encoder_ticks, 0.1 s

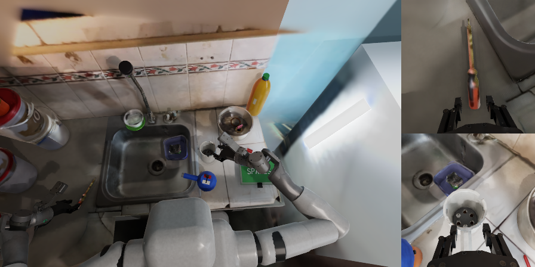R joints 18 69 -23 -127 64 50 9, 410 -138 299, 51 56 -65, 76 -65 3, 41. L joints -74 120 95 -97 -47 24 -52, 232 573 207, 38 -18 -91, -44 -90 0, 40. Camera 42 -45 1238, 45 -2 -89, -8 -100 -2
2255,2831,1785,603,2772,2616,2150,41,1209,3412,3127,945,1515,2326,1453,40

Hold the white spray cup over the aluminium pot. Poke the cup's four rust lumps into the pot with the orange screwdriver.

2317,2863,1737,598,2820,2691,2142,43,1209,3412,3127,945,1515,2326,1453,40
